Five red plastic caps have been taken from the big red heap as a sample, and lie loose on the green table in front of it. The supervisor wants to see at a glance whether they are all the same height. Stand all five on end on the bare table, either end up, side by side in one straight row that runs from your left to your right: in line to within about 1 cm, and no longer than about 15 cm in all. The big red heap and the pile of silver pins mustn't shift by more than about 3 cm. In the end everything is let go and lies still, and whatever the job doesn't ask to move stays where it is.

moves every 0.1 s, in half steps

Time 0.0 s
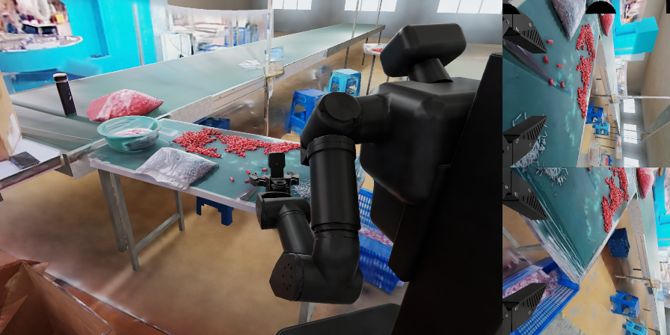C528 R630632521466560572591501542108e699609412 L520635495491528595600501509108e535606349

L499502504497508500460
L496504507496514499460
L487506515493522502460e419498517
L483512522490530502460e400500530
L477512530489534504460
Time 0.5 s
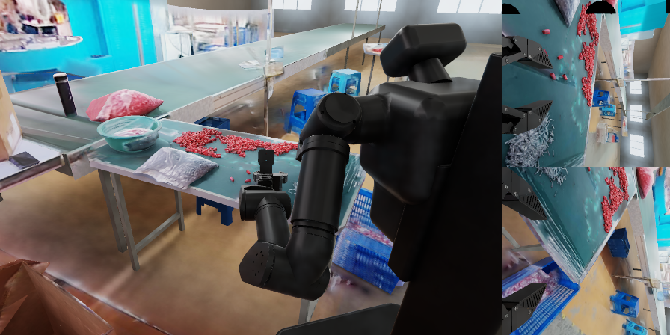C528 R630632521466560572591501542108e699609412 L519638499510535593599500489056e521606354

L473514535489532504468
L471514536490532505480
L471516536490532505492
L471518536490530505500
L473520535490530505500
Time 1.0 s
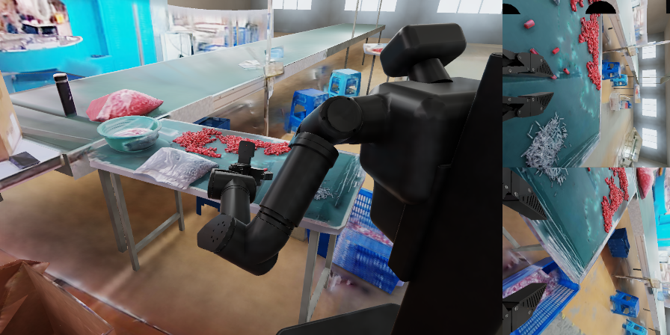C528 R630632521466560572591501542108e699609412 L514642507536544582592500460030e500606369

L483512522495518503500
L484508521496516505500
L491512519495522503500
L482510524495518503500
L490506515496510502500
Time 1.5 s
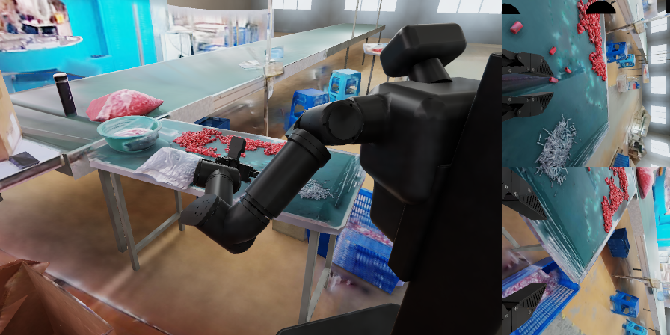C528 R630632521466560572591501542108e699609412 L510645511548549573584500445030e490604381

L492504512497512503500
L496506510497516503500
L491506513497514503500
L491506513495514503500
L494504510497510503500
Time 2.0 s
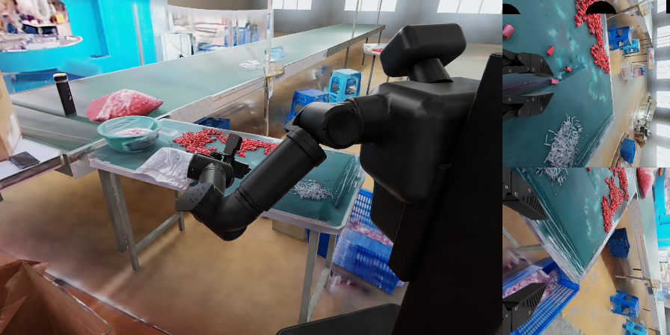C528 R630632521466560572591501542108e699609412 L509646514555552565576500435030e486602389

L495502509497510503500
L498506506495516503500
L493500508497510503500
L495498506
hold
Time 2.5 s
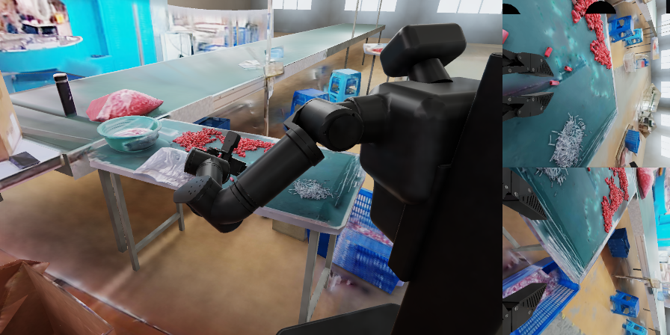C528 R630632521466560572591501542108e699609412 L508647515559554560572500430030e484601395

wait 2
L512512513
L522520524
L523518522
L514514520501498498495
L513514519501498498495
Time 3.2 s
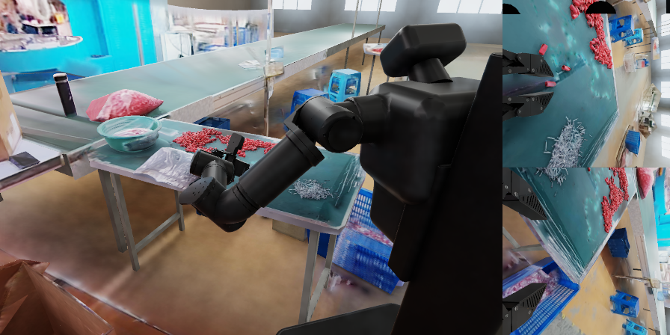C528 R630632521466560572591501542108e699609412 L512651520559554560572500430028e486604398

L514512517
L511508515
L508506509
L508506507
L508506509
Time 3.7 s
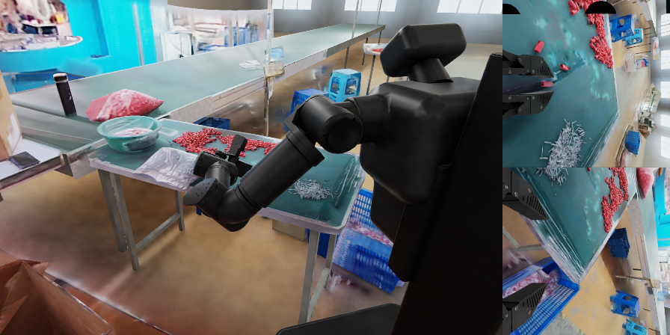C528 R630632521466560572591501542108e699609412 L514653522559554560572500430026e488606401

L509508511
L509508511
L508504507
L503502503
hold
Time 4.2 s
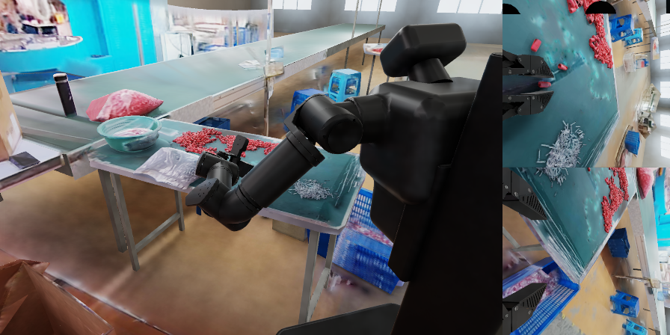C528 R630632521466560572591501542108e699609412 L515654524559554560572500430026e488607402

hold
L502502501500500500474
L502502501500500500474
L503502500500500500483
L503502500500500500491
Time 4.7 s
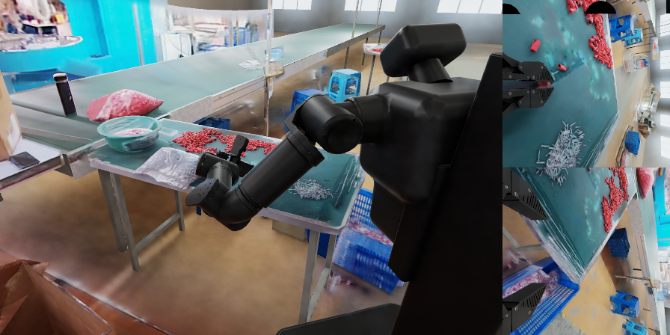C528 R630632521466560572591501542108e699609412 L515654524559554561572500430010e488606403

L503502500500500500491
L503502500500500500491
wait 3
L501488498497502503491
L501472498495506506491
L495452503488516514491
L491438508482522521491
L486446519483524525491
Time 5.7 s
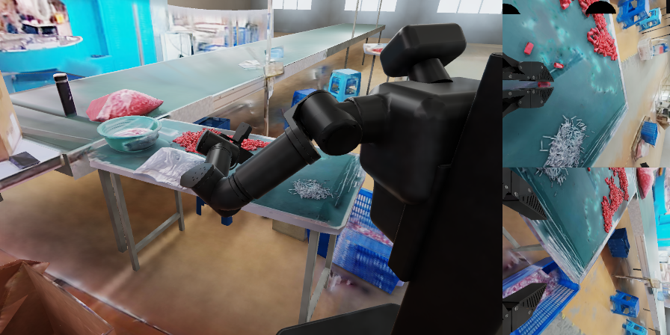C528 R630632521466560572591501542108e699609412 L515646523558567546563499422010e483600410

L486466522486526525491
L480484523485524527491
L478490526485522527491
L482492527485524527491
L482494527486524528491
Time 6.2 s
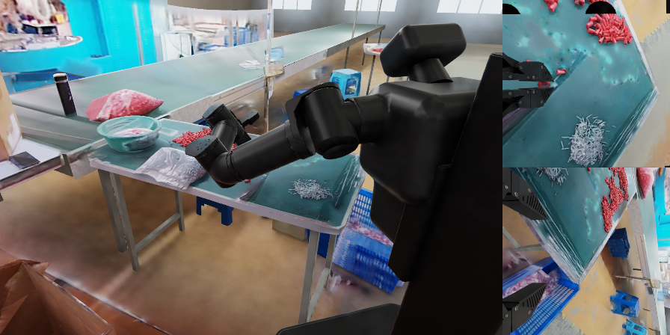C528 R630632521466560572591501542108e699609412 L511645527549584524545500411010e482592428

L479492527489524528491
L481492525489524528491
L479492524491524529491
L481492525494524529491
L479494524494524529491
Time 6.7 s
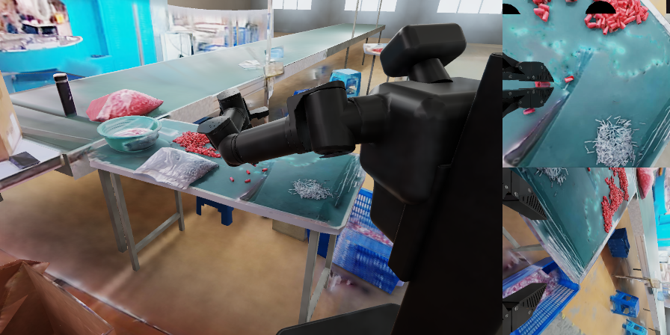C528 R630632521466560572591501542108e699609412 L505644534525597506522500402010e488584446

L480494523492524530491
L478494523495524530491e519458543
L478494523498524530491e515460537
L473494522500524534491
L480496523499524531491
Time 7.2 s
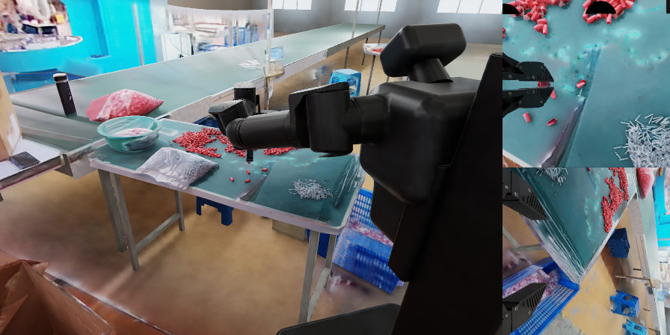C528 R630632521466560572591501542108e699609412 L500644539497600500499500400010e494577456

L480496523501524530491
L478496523502524531491
L482504521505524531491
L486512519505524531491
L492522512506524529491e497496500
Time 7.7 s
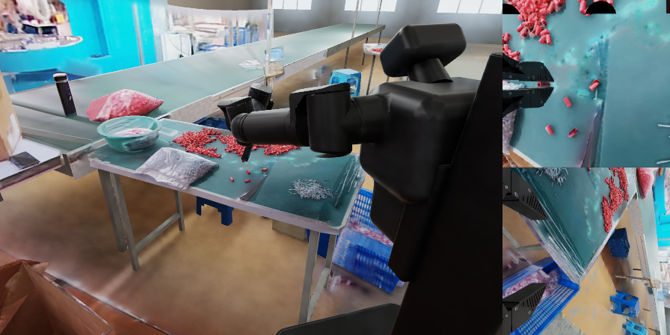C528 R630632521466560572591501542108e699609412 L495647544469595507477500403010e497575459

L499526507507522525491e494498495
L493518499504516520491
L496516499502510510491
L497516500502506507491
L496516499502504507491
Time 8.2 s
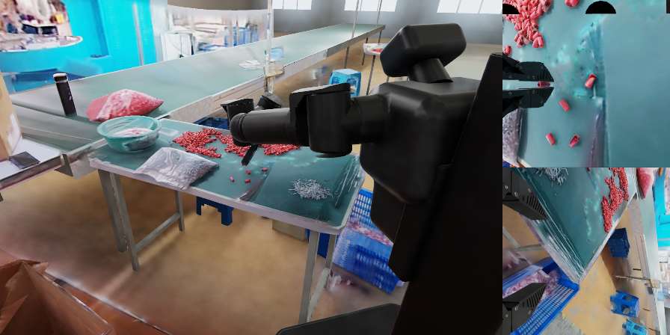C528 R630632521466560572591501542108e699609412 L494652545458589515466500406010e496576459

L498514499502504507491
L498510499
L500510497
L500512500
L500510500
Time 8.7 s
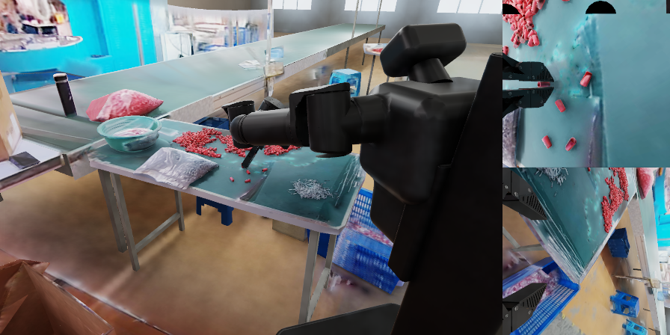C528 R630632521466560572591501542108e699609412 L494654545456588517464500407010e497577458

hold
hold
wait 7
L498502499500500500514
L498502499500500500513
L500488497500504500510
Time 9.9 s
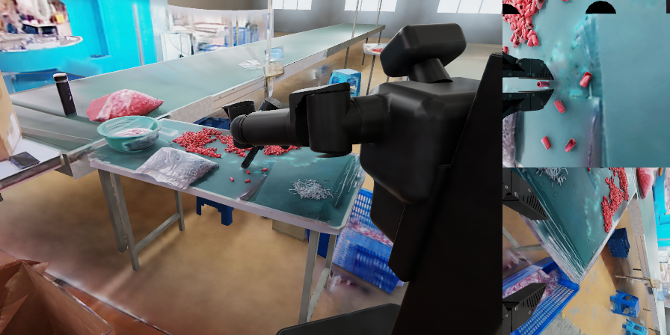C528 R630632521466560572591501542108e699609412 L494655545456588517464500407019e496577458

L498470499500506500500
L497450500503516505509
L500438500506528508509
L503454487505532510507
L506470481506532511500
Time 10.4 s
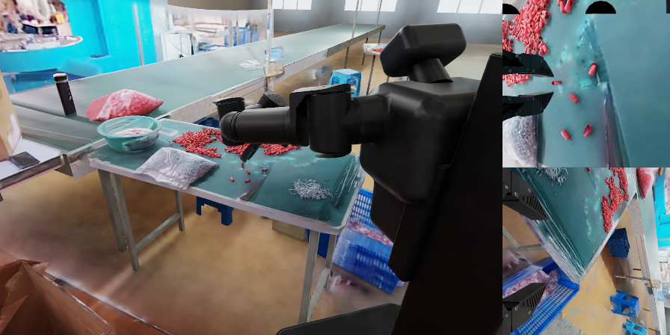C528 R630632521466560572591501542108e699609412 L495645543455585528446500416029e488573452

L511486472508534509500
L513492466508534509500
L514496459508534509500
L518500458508534507500
L514498459508534507500
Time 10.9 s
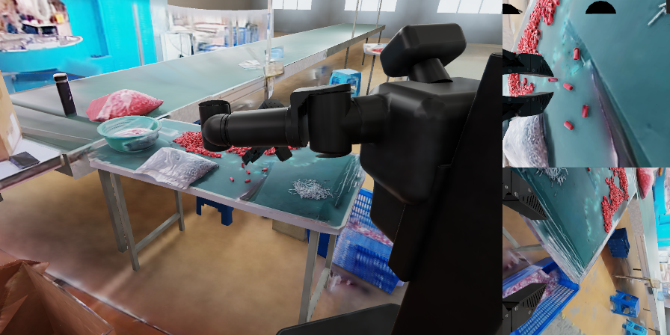C528 R630632521466560572591501542108e699609412 L498644535461578548423500437029e479572439

L513498464508530507500
L509498474505520504500
L507504480503516503500
L505504485506516502500
L503508484503516503500
